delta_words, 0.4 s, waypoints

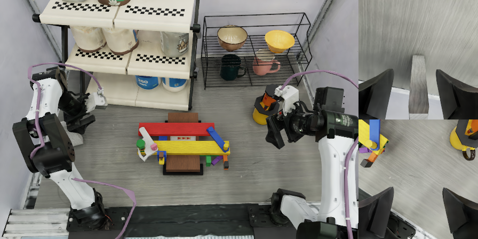R 300 726 409, -40 74 55, 81 0 59, 75. L -371 837 509, 29 95 10, 30 1 -96, 65. Camera 953, -1 85 53, 100 1 0

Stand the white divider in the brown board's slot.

R down 2 near 3 tipnear 1 open 1 L up 1 near 2 tipnear 1 close 1
